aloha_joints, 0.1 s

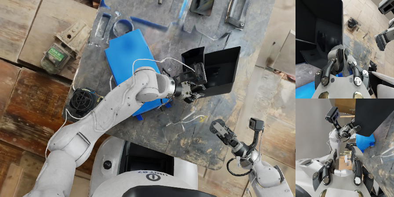R joints -132 -38 93 -109 31 -40 28, 268 -213 213, 64 77 1, 13 -9 -99, 45. L joints 53 -85 -41 -76 43 -29 -47, 376 -159 161, 2 -85 -53, -91 -23 34, 4. Camera 280 36 1195, 5 0 -100, 11 -99 1
[0.925, -1.490, -0.724, -1.328, 0.742, -0.513, -0.814, 0.03, -2.307, -0.656, 1.626, -1.901, 0.542, -0.703, 0.494, 0.38]

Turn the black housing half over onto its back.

[0.913, -1.484, -0.661, -1.348, 0.895, -0.485, -0.781, 0.00, -2.309, -0.660, 1.632, -1.898, 0.544, -0.698, 0.495, 0.37]
